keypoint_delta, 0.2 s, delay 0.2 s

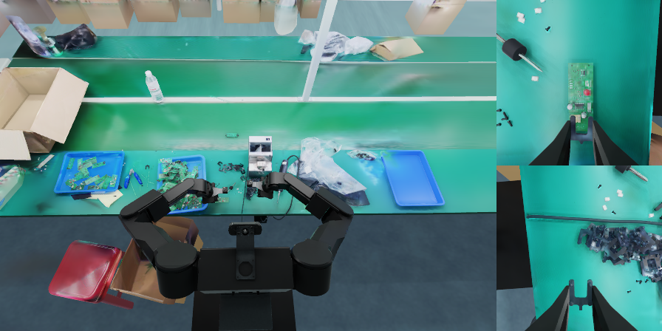R 80 1197 517, -34 94 2, 6 0 100, 20. L -144 1247 512, 35 94 6, 3 5 -100, 20. Camera 1281, 2 87 50, 100 -2 0

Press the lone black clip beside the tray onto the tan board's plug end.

R500500500500500505500500494 L498501501499501504499502494
